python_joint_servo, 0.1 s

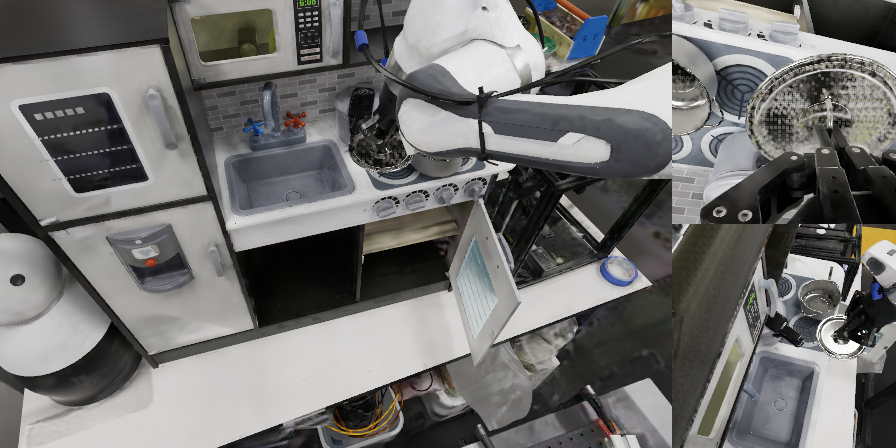R joints 15 -1 6 -109 -5 130 11, 611 218 668, 37 7 -93, -19 98 -1, 5. Camera 66 474 1151, 61 -19 -77, -30 -95 0
arm.servo_j([0.264, -0.017, 0.097, -1.906, -0.091, 2.265, 0.187])
arm.gripper.move(0.005)

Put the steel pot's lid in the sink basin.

arm.servo_j([0.328, 0.166, 0.153, -1.710, -0.153, 2.237, 0.303])
arm.gripper.move(0.000)
